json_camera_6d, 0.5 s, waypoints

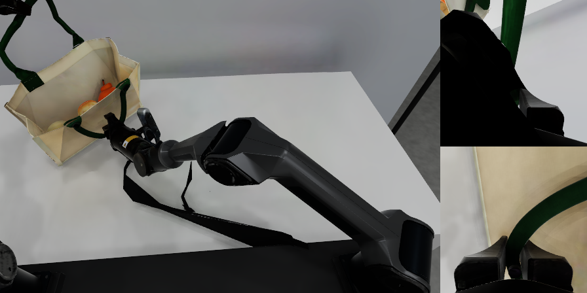R -302 -43 738, -70 -32 64, -20 -78 -60, 13. L -460 -322 624, 33 -13 94, -91 -32 28, 14. Camera 623, 0 -65 -76
{"right": {"position": [-0.302, -0.043, 0.738], "rotation": [-0.685, 0.546, -0.482, -0.197, -0.776, -0.599], "gripper": 0.013}, "left": {"position": [-0.460, -0.322, 0.624], "rotation": [-0.260, 0.940, 0.222, -0.908, -0.316, 0.275], "gripper": 0.014}}

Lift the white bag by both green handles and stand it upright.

{"right": {"position": [-0.191, -0.069, 0.584], "rotation": [-0.625, 0.482, -0.614, -0.418, -0.871, -0.258], "gripper": 0.000}, "left": {"position": [-0.421, -0.340, 0.609], "rotation": [-0.247, 0.940, 0.234, -0.914, -0.306, 0.265], "gripper": 0.000}}
